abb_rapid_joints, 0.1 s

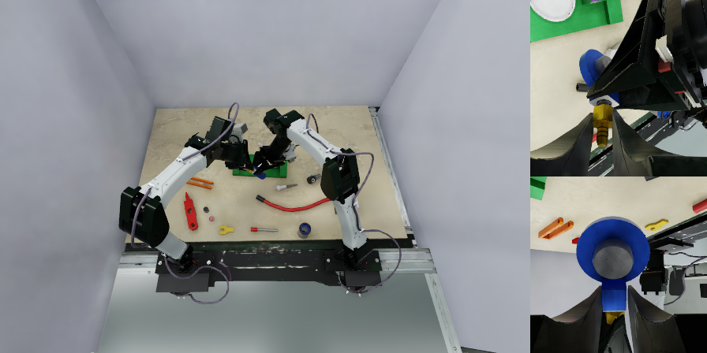R joints 34 129 120 -78 -32 94, 311 42 154, -27 47 -84, -87 -49 0, 22. L joints -27 90 76 -40 21 -23, 304 66 184, 32 -57 -76, -28 -82 50, 18. Camera -163 8 966, 48 0 -88, -1 -100 -1
T_ROB_R: MoveAbsJ [33.8,129.1,119.6,-78.0,-32.2,94.2], vmax, fine, tool0;
T_ROB_R: g_MoveTo 22.0;
T_ROB_L: MoveAbsJ [-27.0,89.8,75.6,-39.9,21.2,-22.9], vmax, fine, tool0;
T_ROB_L: g_MoveTo 18.4;

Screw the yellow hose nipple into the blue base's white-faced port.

T_ROB_R: MoveAbsJ [33.8,129.3,120.1,-77.8,-33.7,94.3], vmax, fine, tool0;
T_ROB_R: g_MoveTo 8.6;
T_ROB_L: MoveAbsJ [-29.0,89.9,77.1,-40.9,18.8,-7.4], vmax, fine, tool0;
T_ROB_L: g_MoveTo 4.7;
